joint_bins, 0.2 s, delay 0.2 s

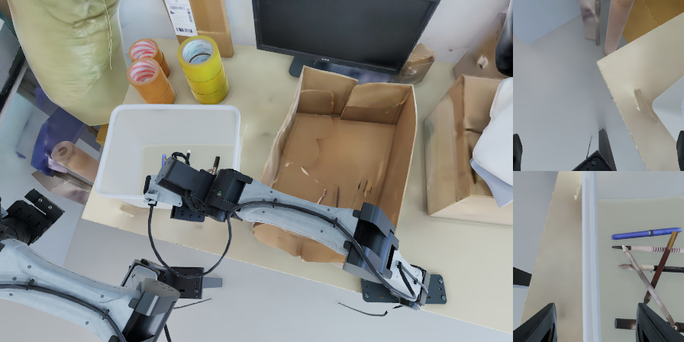R joints 70 126 118 -44 -5 -16, 185 235 169, 14 62 -77, 99 -8 12, 52. L joints 67 59 85 -86 7 12, 96 484 292, 31 41 -86, 80 -60 0, 98. Camera 2 -4 852, 35 8 -93, 2 -100 -7

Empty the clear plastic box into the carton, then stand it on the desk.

128 128 128 128 128 128 135 128 128 128 128 128 128 255
